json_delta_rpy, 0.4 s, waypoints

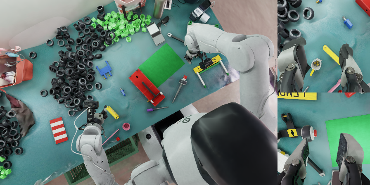R 365 -279 158, -29 -5 -95, -6 100 -3, 45. L 366 341 258, 56 -32 -77, -50 -87 0, 49. Camera 296 130 1265, 4 -2 -100, -48 -88 0

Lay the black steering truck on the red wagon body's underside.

{"right": {"position": {"x": 7.3, "y": -49.5, "z": -10.0}, "rotation": {"roll": 1.5, "pitch": 2.3, "yaw": 5.4}}, "left": {"position": {"x": 0.8, "y": -0.2, "z": 0.4}}}
